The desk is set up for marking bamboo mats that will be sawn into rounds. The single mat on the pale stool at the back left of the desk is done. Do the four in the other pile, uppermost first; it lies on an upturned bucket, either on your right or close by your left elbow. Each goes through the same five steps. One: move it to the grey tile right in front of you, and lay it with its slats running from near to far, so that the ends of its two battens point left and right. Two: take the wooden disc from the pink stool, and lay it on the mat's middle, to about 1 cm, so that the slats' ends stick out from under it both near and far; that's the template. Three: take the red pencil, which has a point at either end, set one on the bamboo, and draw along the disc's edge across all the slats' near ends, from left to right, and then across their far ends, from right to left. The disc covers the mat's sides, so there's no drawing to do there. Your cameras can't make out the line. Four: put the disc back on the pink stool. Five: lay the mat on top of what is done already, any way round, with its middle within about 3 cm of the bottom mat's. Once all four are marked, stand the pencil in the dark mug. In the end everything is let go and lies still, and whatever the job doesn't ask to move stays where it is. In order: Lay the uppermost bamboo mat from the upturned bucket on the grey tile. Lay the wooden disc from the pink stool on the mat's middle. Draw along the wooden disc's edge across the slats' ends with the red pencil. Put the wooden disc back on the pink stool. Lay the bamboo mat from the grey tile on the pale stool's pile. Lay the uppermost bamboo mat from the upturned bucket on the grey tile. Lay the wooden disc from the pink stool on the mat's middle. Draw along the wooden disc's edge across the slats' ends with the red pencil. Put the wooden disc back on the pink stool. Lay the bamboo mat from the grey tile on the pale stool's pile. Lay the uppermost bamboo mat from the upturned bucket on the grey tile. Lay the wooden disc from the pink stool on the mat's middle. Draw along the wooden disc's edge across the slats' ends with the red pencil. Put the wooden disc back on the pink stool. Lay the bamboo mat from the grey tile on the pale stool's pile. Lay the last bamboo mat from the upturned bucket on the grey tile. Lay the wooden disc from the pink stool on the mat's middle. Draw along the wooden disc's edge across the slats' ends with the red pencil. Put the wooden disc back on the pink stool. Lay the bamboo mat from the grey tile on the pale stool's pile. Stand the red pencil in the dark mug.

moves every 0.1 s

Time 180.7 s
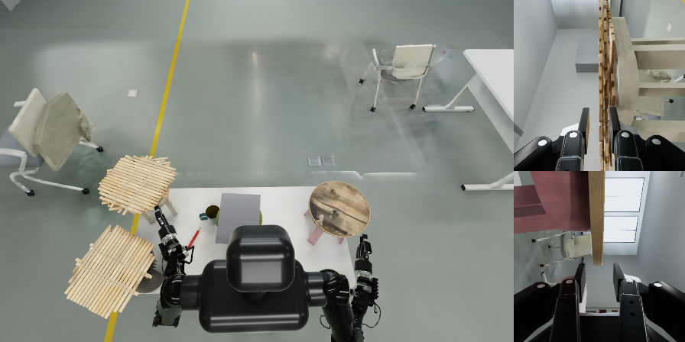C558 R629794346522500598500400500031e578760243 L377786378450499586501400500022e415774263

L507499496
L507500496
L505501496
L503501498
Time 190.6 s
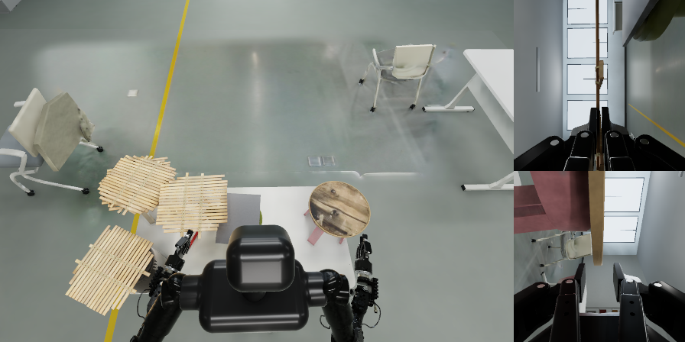C558 R629794346522500598500400500031e578760243 L426779347538496593500400495007e404751234

L525499504499519501494
L525499503499520501494
L524500502499520501494e487508522
L522500502500520501494e491511523
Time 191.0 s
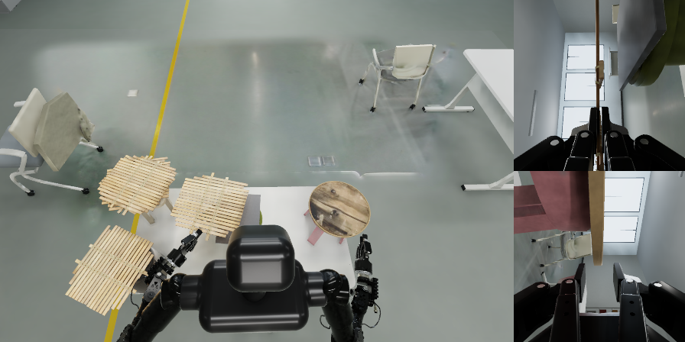C558 R629794346522500598500400500031e578760243 L437780347563498578500400498007e397752242

L520500503500519500494
L520500503500519500494
L518502501499519501494
L516504501499518502494
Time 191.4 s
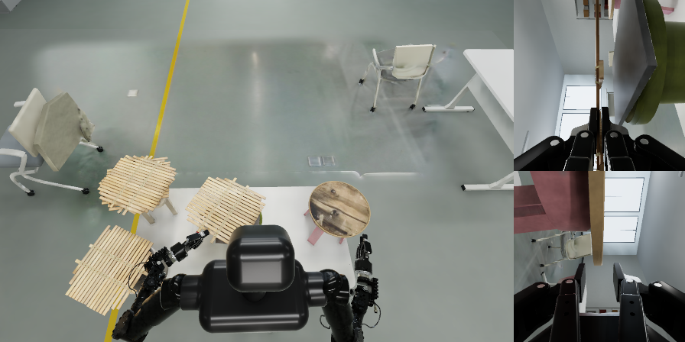C558 R629794346522500598500400500031e578760243 L446781347581500558500400500007e392755253

L508509502499511503494
L501511504499503504494
L500511502499500503494
L500510501499500502494
